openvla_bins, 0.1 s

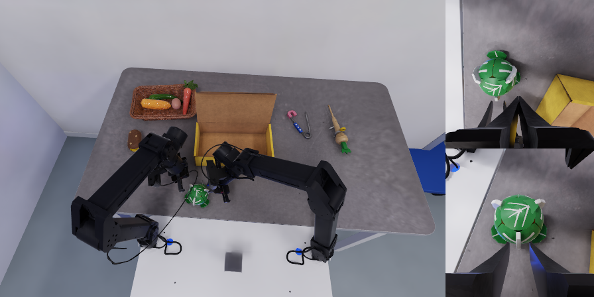R -46 147 944, -56 52 64, -21 -84 50, 25. L -130 96 905, 23 44 87, -22 -84 49, 0. Camera 957, 2 -50 -86

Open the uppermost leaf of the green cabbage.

128 129 128 128 128 128 62 128 128 128 128 128 128 0
